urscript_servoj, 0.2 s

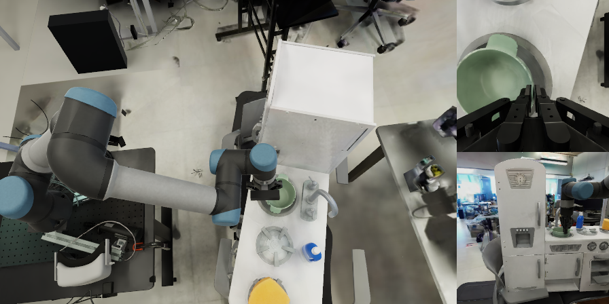R joints -188 -44 74 -127 -93 87, 785 17 125, 11 -7 -99, -99 8 -12, 5. Camera 633 -270 1133, 3 41 -91, 100 -7 0
servoj([-3.2734, -0.7643, 1.2862, -2.2125, -1.6257, 1.5185])
rq_move(240)

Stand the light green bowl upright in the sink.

servoj([-3.2733, -0.7521, 1.2904, -2.2156, -1.6256, 1.5203])
rq_move(194)
